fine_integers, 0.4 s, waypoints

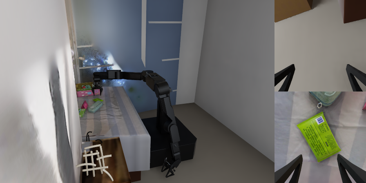R 675 -245 70, 4 31 -95, 98 15 9, 66. L 156 455 -492, 79 20 -58, 0 -95 -32, 99. Base. Camera 717 1547 796, -25 -90 -37, -96 27 0
67517,-24519,6970,-19039,-22480,-3978,6565,15630,45481,-49160,-25505,2061,-12459,9924,0,0,0

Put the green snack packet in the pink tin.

67400,-23869,6512,-18450,-23132,-3741,6588,15604,45488,-49158,-25507,2053,-12451,9927,-5,-1,-2
